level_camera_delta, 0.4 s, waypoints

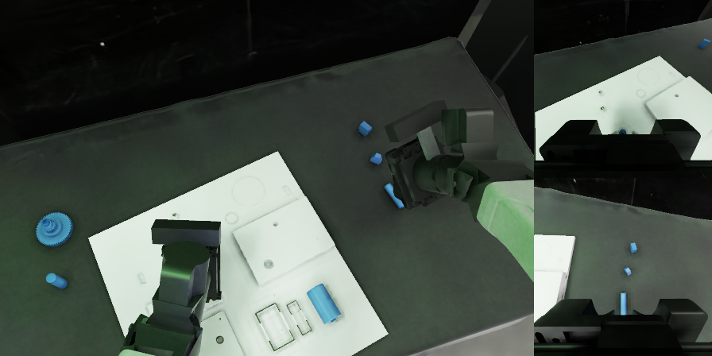R 254 711 312, -24 83 50, 88 -4 48, 34. L -102 746 182, 2 67 74, 100 0 -3, 29. Camera 772, 1 90 43, 100 -1 0

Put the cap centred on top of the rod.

R447467429514499508515 L496499503501499500495
